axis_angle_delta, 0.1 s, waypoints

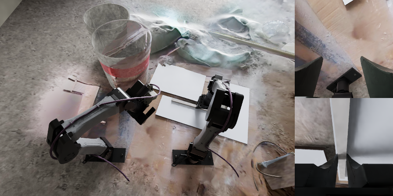R 301 -297 22, 3 -1 -100, -96 29 -4, 18. L 172 58 143, 28 -30 -91, -72 -69 1, 86. Camera -187 -4 896, 53 2 -85, 3 -100 -1

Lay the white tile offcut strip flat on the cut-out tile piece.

right position: -0.5 0.0 2.6; rotation: 0.30 0.90 -0.31 1.7; gripper: 0.0
left position: 0.0 0.0 0.0; rotation: 0.53 0.56 0.64 0.3; gripper: 8.7
